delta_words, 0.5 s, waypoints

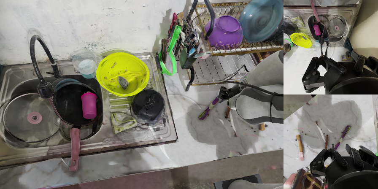R 413 679 316, 2 100 9, -94 -1 33, 48. L -408 394 158, -6 87 49, -99 3 -16, 87. Camera 794, 6 89 45, 100 -7 0

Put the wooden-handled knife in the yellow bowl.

R right 77 down 23 away 13 tipaway 3 cw 4 L open 1
